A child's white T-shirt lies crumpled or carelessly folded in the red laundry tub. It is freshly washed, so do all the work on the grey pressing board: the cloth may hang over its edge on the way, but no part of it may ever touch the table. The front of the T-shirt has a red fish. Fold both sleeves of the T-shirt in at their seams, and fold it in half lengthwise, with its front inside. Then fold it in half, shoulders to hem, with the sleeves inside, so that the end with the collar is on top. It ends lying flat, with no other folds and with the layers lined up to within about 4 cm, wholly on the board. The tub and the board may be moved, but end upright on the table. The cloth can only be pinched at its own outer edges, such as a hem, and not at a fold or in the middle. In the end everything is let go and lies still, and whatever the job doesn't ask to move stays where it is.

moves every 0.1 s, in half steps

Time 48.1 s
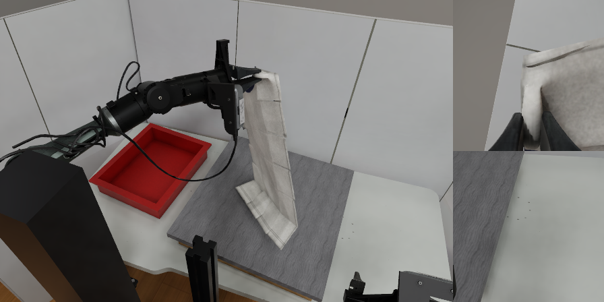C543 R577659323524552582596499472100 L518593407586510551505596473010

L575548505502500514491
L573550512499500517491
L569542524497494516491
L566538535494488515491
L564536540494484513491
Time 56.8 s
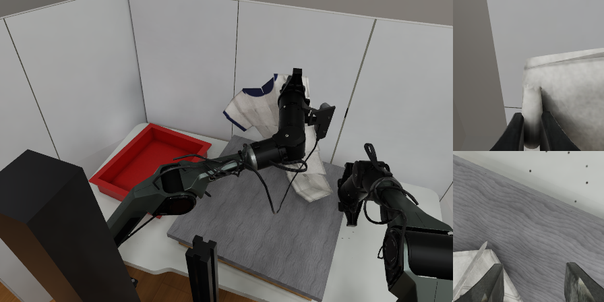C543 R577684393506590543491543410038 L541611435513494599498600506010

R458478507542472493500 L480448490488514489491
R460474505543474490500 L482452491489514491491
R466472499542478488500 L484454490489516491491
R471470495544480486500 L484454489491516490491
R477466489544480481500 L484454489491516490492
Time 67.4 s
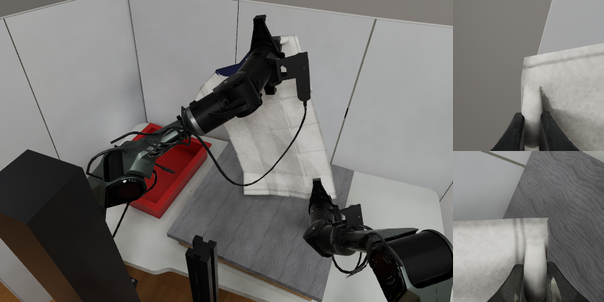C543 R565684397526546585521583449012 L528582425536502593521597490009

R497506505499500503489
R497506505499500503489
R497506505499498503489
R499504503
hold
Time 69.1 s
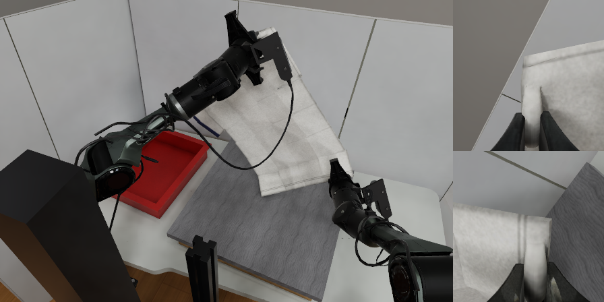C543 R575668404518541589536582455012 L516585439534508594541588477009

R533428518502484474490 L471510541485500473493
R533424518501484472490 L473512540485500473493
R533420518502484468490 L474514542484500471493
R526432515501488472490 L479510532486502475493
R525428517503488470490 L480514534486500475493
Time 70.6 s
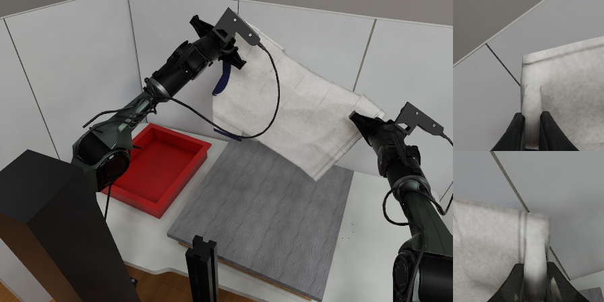C543 R593632417520535592583544466012 L502592459536517592574554461008

R513414532497496459490 L497536541482500472493
R509416533496494457490 L500540540482500472493
R503444522498496469490 L506530530487500481493
R501444521498498469490 L506532530487500481493
R501436527498498467490 L504532532485500480493
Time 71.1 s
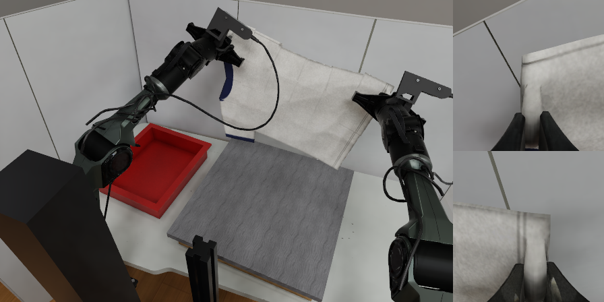C543 R596618423526531591592521466012 L500597465537520591582539458008

R499444521498498473490 L504524526487500481493
R497438522501500470490 L507524527487500479493
R496430527502502468490 L507524529488500477493
R495440525501502472490 L506516525491500480493
R486482490494500487490 L496530495488500489493
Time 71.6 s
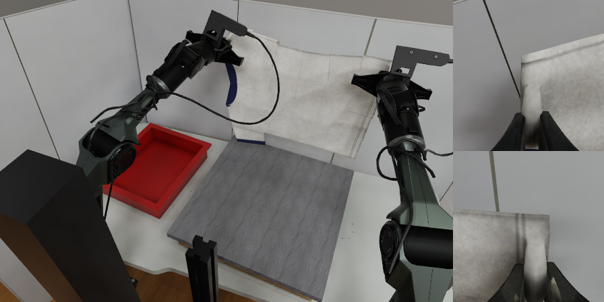C543 R598607428533526591594503465012 L499602470539524589586527456008

R474520458487498500490 L489542466483500499493
R468542441481498506490 L481554447480500502493
R463544432482498508490 L476552439480500504493
R464542430484500509490 L478554434480500504493
R464542430487500511490 L478556434481502506493
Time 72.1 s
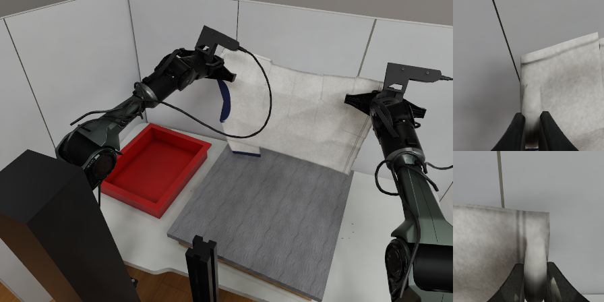C543 R592618417532541586594500465012 L494613459538536585585522453008

R464542430486498509490 L476558434481504506493
R464544430488498508490 L474560435483504506493
R465544432488498508490 L478560434484506503493
R465546432489500510490 L481560435484508501493
R467546433488500508490 L483558436485508501500
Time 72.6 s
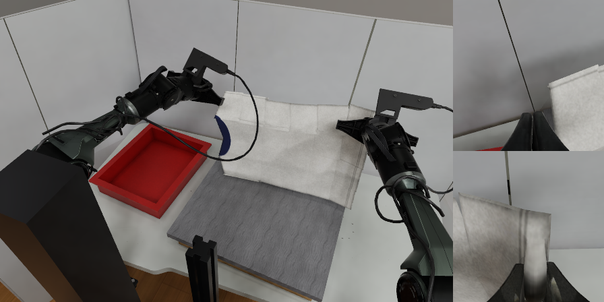C543 R586629402529552580594501465012 L487625445538547580583519449000

R467546433490500508490 L485558435487510500500
R468548435488500508490 L484562438486506502500
R468552435486500509490 L484564440485504505500
R469554437484500508490 L484564440483502506500
R469556437484500508490 L483568440482500508500
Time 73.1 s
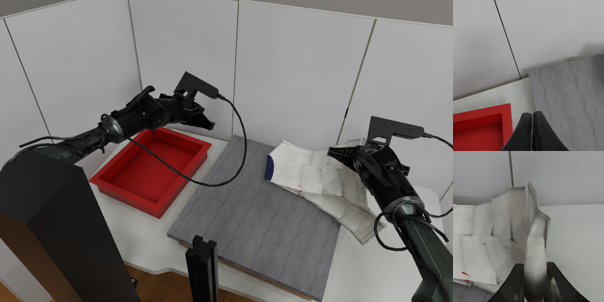C543 R580641389527563573593502464012 L482636432539555574581516444000

R471558438481502506490 L481572441478498511500
R472558440479504507490 L479576442477496514500
R472560440477504508490 L475578443476494516500
R474564441475506508490 L475580443474494517500
R474566441476506510490 L476580445474494517500
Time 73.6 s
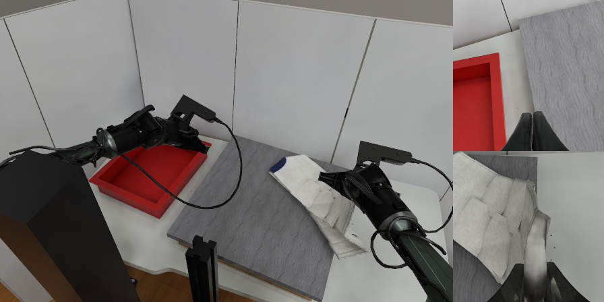C543 R576652378527573562592499461012 L478648422533567567582515444000

R473570444471504514490 L476582447468494519500
R474574446468502517490 L475584449465494522500
R478558459473500513490 L481566462470496518500
R480558465471498514490 L486568465466498519500
R484562465467500515490 L488574464459500522500
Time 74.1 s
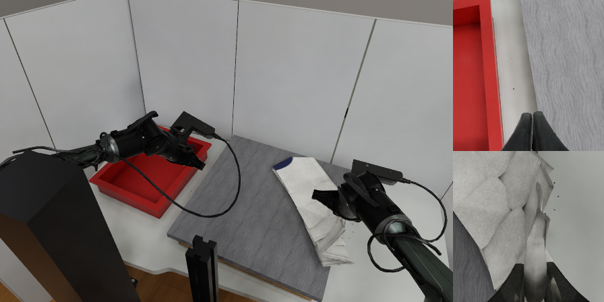C543 R571665368521587545591499459012 L473662413522582553582513444000

R486564465461500517490 L487578466453502524500
R486566465459498518490 L487570468451502523500
R485564467459498518490 L489566472452502520500
R484558470460498519490 L491564472452502520500
R482560470461498521490 L490570470452502520500
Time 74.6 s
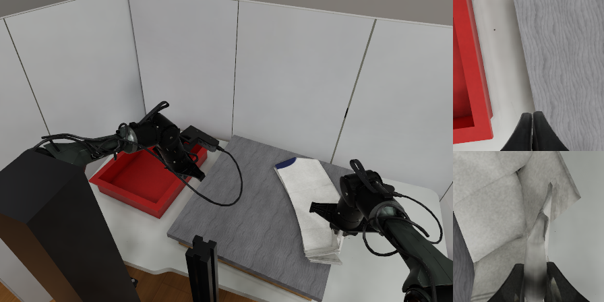C543 R569678362510597520591499459012 L470675408510596525580507441000

R482564470459498522490 L487574468454502519500
R482566470459498528490 L490574470458502518500
R482566472463498533490 L491572472461502517500
R479564467472498524490 L490570470473502513500
R476558466482498510490 L489564466482502508500
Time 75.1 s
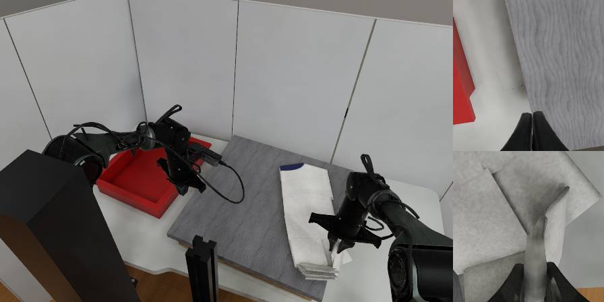C543 R568689358495600498591504459012 L469687404501600504580501440000

R478552465487498500490 L486558465487502506500
R483542474491500499490 L491548472491500503500
R484536484 L497542478494500502500
R485538488 L502540480
R487542485 L502538480
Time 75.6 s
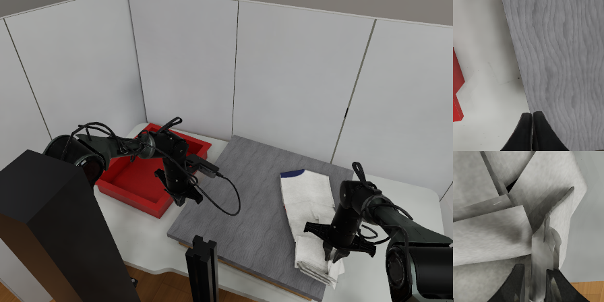C543 R565694354495600493591502459012 L466695399500600501580501440000

R488544483 L503534482494500502500
R487546481 L503532482494500502500
R488550477493500498490 L503530482494500502500
R489552472489500497490 L503530482492500503500
R489556468489498497490 L503530482492500503500
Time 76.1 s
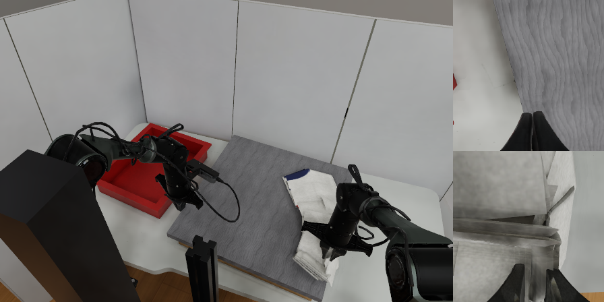C543 R564695356496600498591503458012 L466698398500600501579501439000

R490550470487498500490 L503524484495500504500
R489550468488498502490 L501520485495500504500
R491550465486498502490 L500516487495500504500
R491550465485498501490 L498514488495500504500
R490550463485498501490 L498514488495500504500
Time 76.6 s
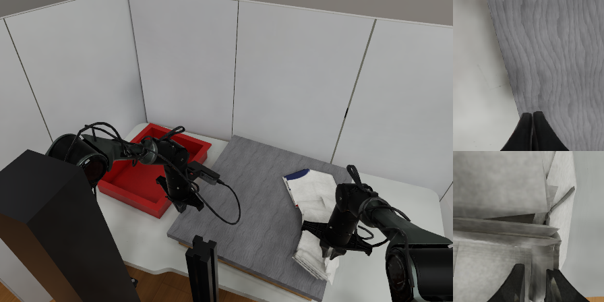C543 R564695357497600500591502459012 L467700397500600500580500439000

R490550463484498501490 L498514488493500504500
R489550461484498503490 L499512490495500504500
R489548461484500503490 L498508494
R489550461484498501490 L499502496
R489550461484498501490
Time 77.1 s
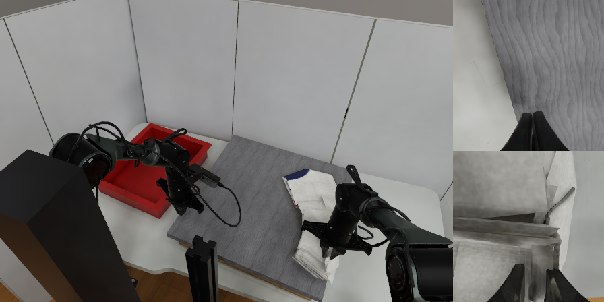C543 R564695357497600500591502459012 L467702396498600499579500439000

R489550461484498501490
R489548461484500503490
R485528473484500503490
R482508485484498501490
R479490494484498501490
R478476503486498502490
R477462514491498503490
R478448522494498502490
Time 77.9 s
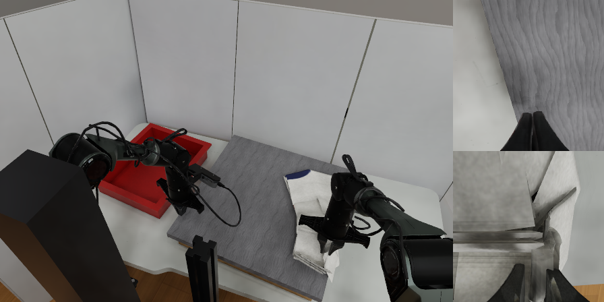C543 R563692358498600493591499459012 L467702396498600499579500439000

R471446535506492498490
R466448545516484492490
R464450552523478488490
R468450557527476485490
R469448559529476484490
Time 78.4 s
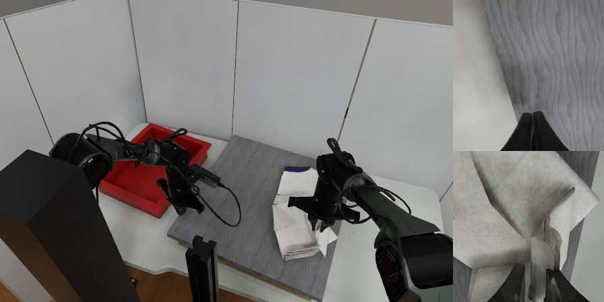C543 R557681369505600506596497471012 L467702396498600499579500439000

R469448561531476486490
R469448561531476486490
R468448563531476486490
R467448566531476486490
R466448568533474485490
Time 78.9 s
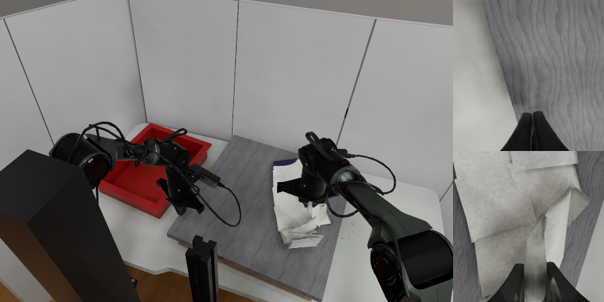C543 R553671381514596526598490486012 L467702396498600499579500439000

R473464547524482490490
R482480527514490498490
R487492513506496500490
R490496508
R490496508
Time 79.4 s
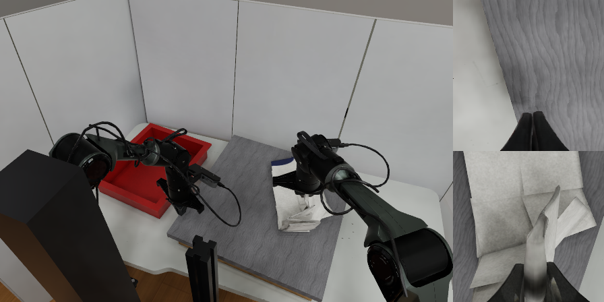C543 R551668386516593533599487490012 L467702396498600499579500439000

R489496506
R491496505
R495498504
R497498503
hold
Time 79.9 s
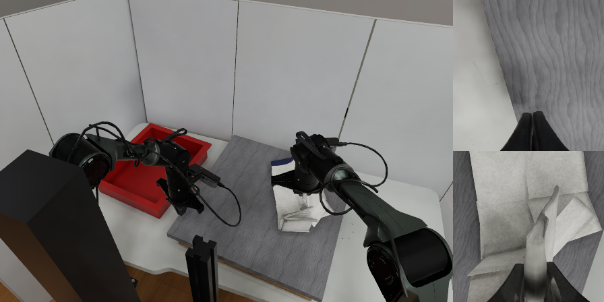C543 R550667386515593534599488491012 L467702396498600499579500439000

hold
hold
hold
hold
hold
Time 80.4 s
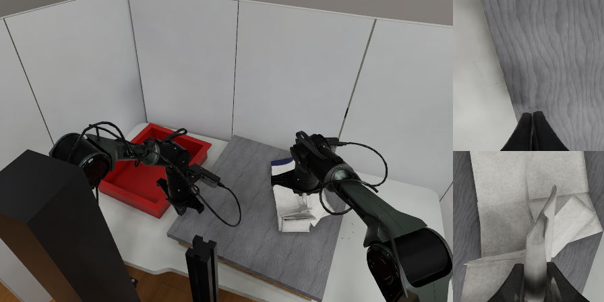C543 R550667386515593534599488491012 L467702396498600499579500439000

hold
hold
hold
hold
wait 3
R497480505510490491490 L497478505512498492514
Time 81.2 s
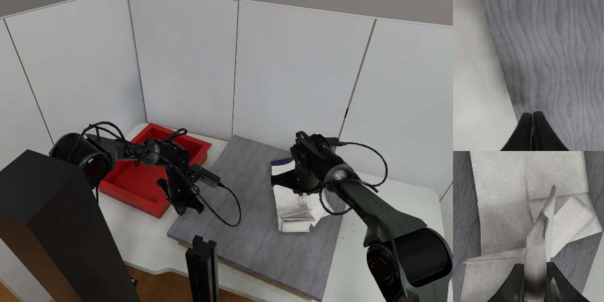C543 R550667386515593534599488491012 L467702396498600499579500439000

R495458510517482480490 L494456508527494485509
R490438516523476474490 L493442511535490478513
R492422520527474472490 L496438514540488474507
R492412521529474472490 L502450514537486471509
R494408521530474471490 L508464512534482470506
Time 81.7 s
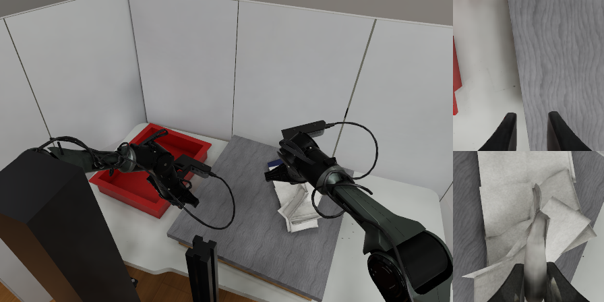C543 R547658391522584550596472504012 L466692397511598517584500446019

R496404520529476472490 L515476512529480467507
R496402520529478472490 L517482513525478467500
R500426513520486479490 L515486512519486475500
R501426508521488480490 L516484511517486475500
R501420508522488478490 L518482511518486471500
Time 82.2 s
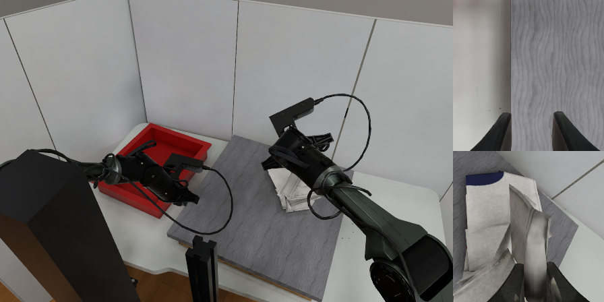C543 R545641397526568569588454512012 L468689398526591533591489459026

R504426505519490481490 L516484510517488473500
R506418506521490480490 L518482509516488472506
R508412504523490480490 L518480511513486470506
R507416502523492480490 L518480511514486472500
R507410502523494480490 L518478511511484471500
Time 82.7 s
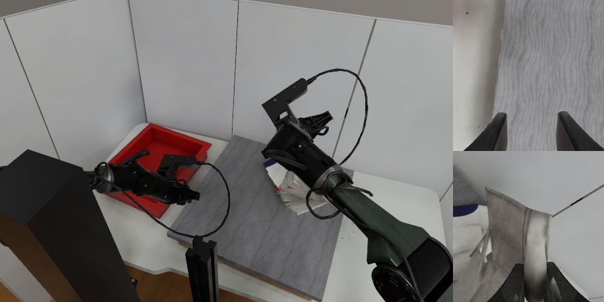C543 R543627400527554579580442512012 L470688399535584541592478467031

R509406501525494479490 L518474511511484469500
R510408499523494482490 L518474509513488470500
R510408499523496480490 L518472511513486470500
R508402497523498480490 L518472511510484467500
R508406497521498480490 L516470511511486469500
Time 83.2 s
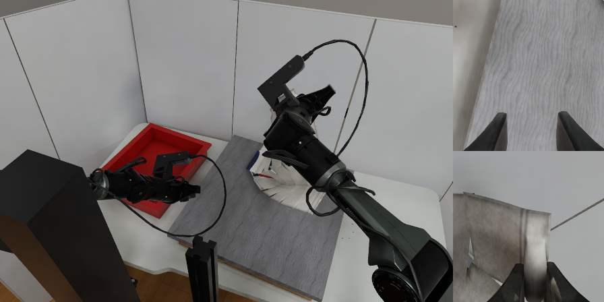C543 R542607402528535589571429505012 L473684401545574550589461478031

R509410497520500479490 L516468510511488469505
R510414499520502477490 L514466510513488468505
R508420499518504477490 L512466511511488471500
R509418497518506477490 L511464513511486469500
R511414494518508477490 L509462514510484467500
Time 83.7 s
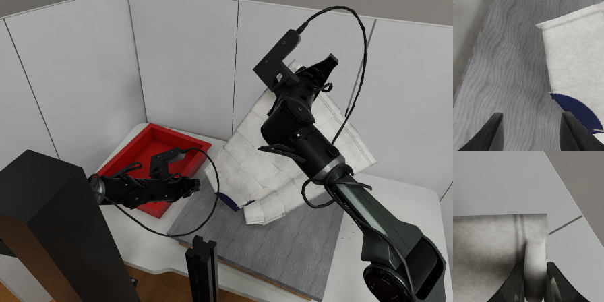C543 R542588403531517594559420495012 L475680403553563557582445485036

R513418494518510477490 L507464515511486469500
R511418494517512475490 L505462515511486469500
R507416496518514473490 L505458515510484467500
R505428496515514476490 L504460513511486469500
R502470520509514482490 L501454516510484467500
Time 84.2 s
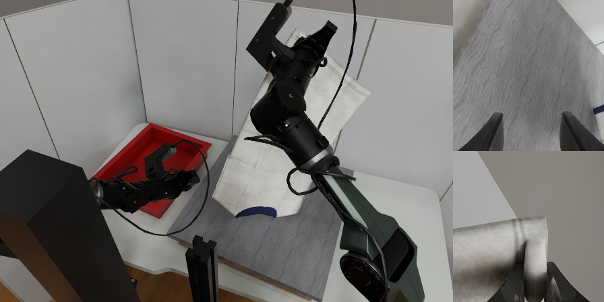C543 R541571404537499593545413481012 L476675406556551565572431492036

R500506544503514489490 L497450518511482463500
R511528558500514494490 L496448518510480461500
R525532557499512496490 L493450517511482463500
R532522546502510499490 L492454515510484467500
R528506527505506503490 L495466510510490478500
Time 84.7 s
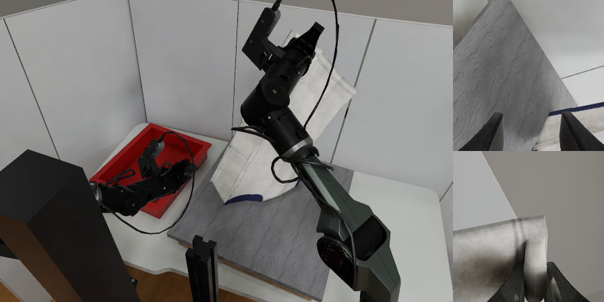C543 R542577414543498590539410479012 L475668409557536574555417498036

R523502520503506503490 L497474505508496487500
R522504516503504503490 L498482501508498493500
R523506518 L499486498507500496500
R520508517503504501490 L499486498508500497500
R518508515 L497488499508500499500
